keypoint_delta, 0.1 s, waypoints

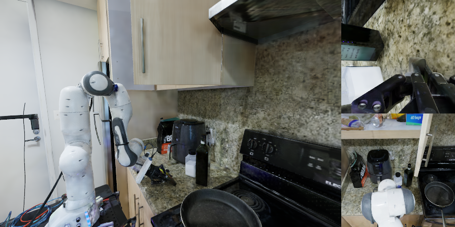R -22 509 779, 86 51 -6, -51 84 -20, 10. Camera 539, 0 13 99, 100 1 0

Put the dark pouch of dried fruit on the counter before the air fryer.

R503499504497505502507489506
